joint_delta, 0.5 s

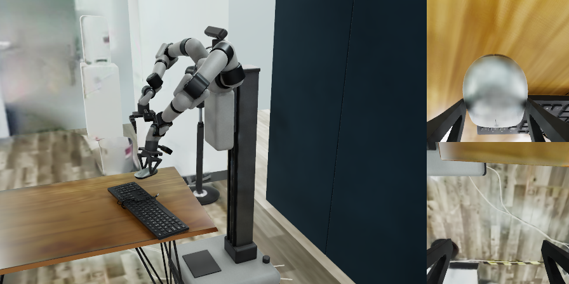R joints -53 73 -74 -142 -7 59 -58, 343 -179 185, -1 0 -100, 100 0 -1, 89. L joints -67 33 -102 -106 -43 15 -57, 396 58 80, 23 10 -97, -34 94 1, 58. Torso joints 640. Base. Camera 774 1717 822, -36 -87 -34, -92 39 0

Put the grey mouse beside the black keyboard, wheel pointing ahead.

L501434570643498333523490 B500500500
